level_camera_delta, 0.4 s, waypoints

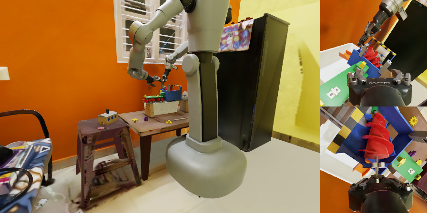R 18 179 1537, -33 93 -14, -29 -24 -93, 7. L -10 136 1360, 64 42 65, 76 -48 -44, 80. Camera 450, 0 25 97, 100 -1 0

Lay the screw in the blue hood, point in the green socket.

R506505497500500500493 L500500500500500500501
